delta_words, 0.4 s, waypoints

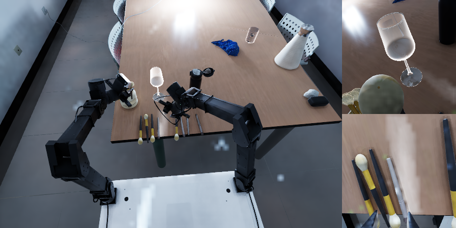R -26 766 530, -41 88 24, 85 47 -25, 27. L -211 647 605, 56 36 74, 68 31 -67, 13. Camera 881, -1 82 57, 100 2 0

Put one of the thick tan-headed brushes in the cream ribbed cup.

R right 30 down 39 near 14 tipaway 9 ccw 8 tipright 22 open 1 L left 48 up 13 away 81 tipnear 21 ccw 19 tipright 2 close 13
